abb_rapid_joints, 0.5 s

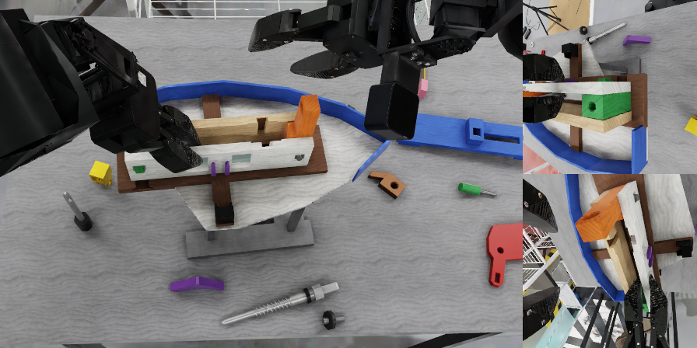R joints -73 -41 62 -72 30 -53 46, 565 -84 289, 27 61 -74, -2 78 63, 73. L joints -78 37 -74 -107 -130 -63 38, 461 16 233, 4 -50 -87, 100 8 0, 14. Camera 153 3 867, 40 -10 -91, -6 -99 8
T_ROB_R: MoveAbsJ [-73.0,-41.4,62.1,-72.2,30.0,-53.4,46.1], vmax, fine, tool0;
T_ROB_R: g_MoveTo 72.6;
T_ROB_L: MoveAbsJ [-78.1,37.0,-73.6,-107.0,-129.9,-63.4,37.6], vmax, fine, tool0;
T_ROB_L: g_MoveTo 13.7;

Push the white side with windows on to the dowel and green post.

T_ROB_R: g_MoveTo 73.1;
T_ROB_L: MoveAbsJ [-78.2,37.6,-73.5,-107.8,-129.8,-63.5,37.2], vmax, fine, tool0;
T_ROB_L: g_MoveTo 21.6;
